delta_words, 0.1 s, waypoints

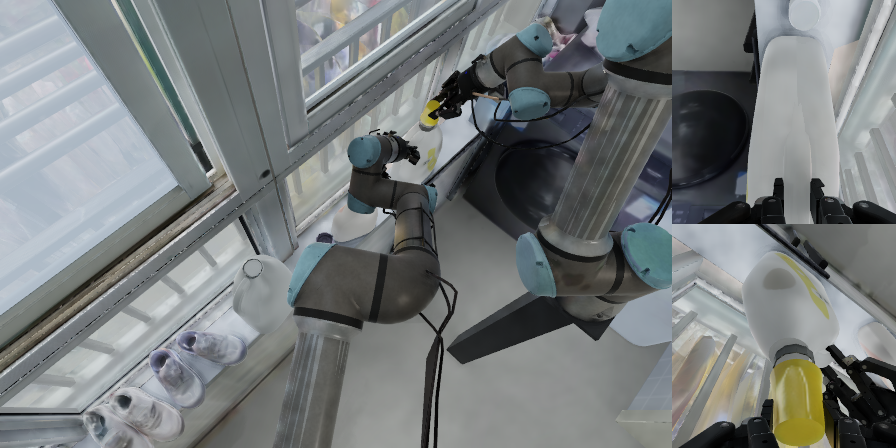R 274 863 765, -52 84 13, -18 4 -98, 44. L 224 989 726, 52 66 54, -71 0 70, 23. Camera 1220, 0 90 43, 100 0 0

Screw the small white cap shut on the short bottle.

R down 24 away 2 tipaway 0 close 40 L down 4 near 2 tipaway 0 close 23
